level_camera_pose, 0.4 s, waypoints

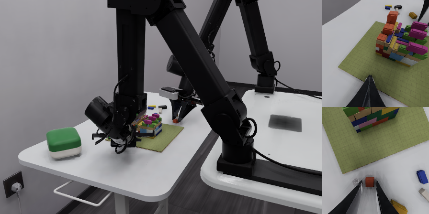R 59 392 973, -30 91 -29, -70 0 72, 25. L -105 393 796, 0 57 82, 100 -1 1, 0. Camera 409, 0 34 94, 100 0 0
R515598493470591471430500572025 L474598449500557582600499501000

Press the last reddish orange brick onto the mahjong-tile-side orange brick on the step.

R514598493469591471430499572023
